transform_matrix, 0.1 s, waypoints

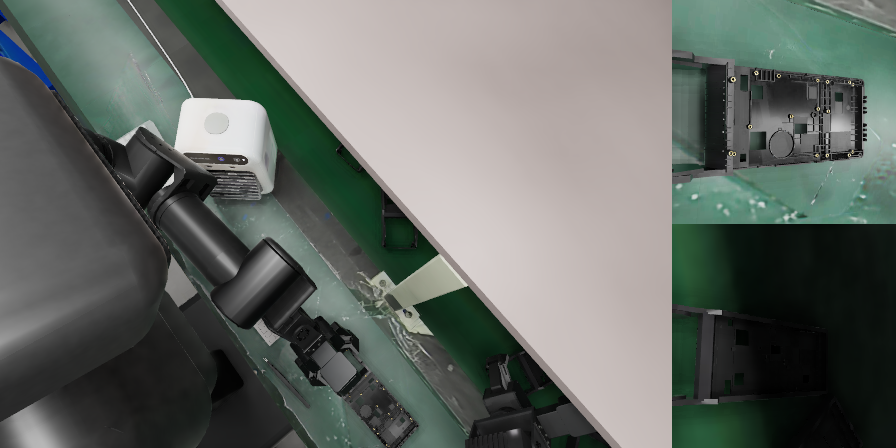R 391 -409 82, 60 -3 -80, -18 -98 -10, 100. L 154 -182 38, 5 -57 -82, -100 -9 0, 76. Camera 191 -128 841, 17 21 -96, 78 -63 0
right matrix: 0.775 -0.184 0.604 0.391 -0.206 -0.978 -0.035 -0.409 0.597 -0.097 -0.796 0.082; gripper: 0.100
left matrix: 0.072 -0.996 0.048 0.154 -0.816 -0.086 -0.571 -0.182 0.573 0.002 -0.820 0.038; gripper: 0.076

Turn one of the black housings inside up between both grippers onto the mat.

right matrix: 0.775 -0.186 0.604 0.399 -0.207 -0.978 -0.036 -0.411 0.597 -0.097 -0.796 0.079
left matrix: 0.075 -0.996 0.048 0.154 -0.816 -0.089 -0.571 -0.182 0.573 0.004 -0.819 0.037; gripper: 0.099
